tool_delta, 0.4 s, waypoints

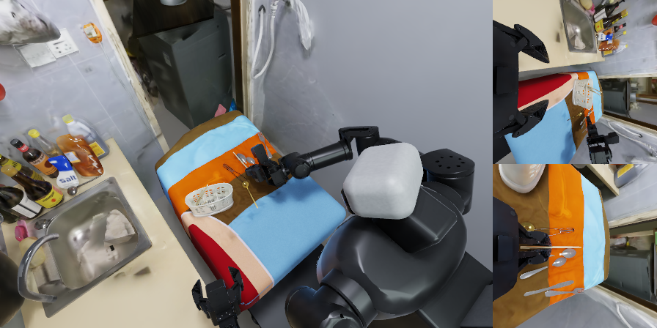R 9 992 627, -42 71 56, 81 0 59, 5. L -107 853 144, -31 60 74, 92 1 38, 92. Camera 1032, 0 83 55, 100 0 0

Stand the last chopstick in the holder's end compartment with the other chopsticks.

R547428430514478544495
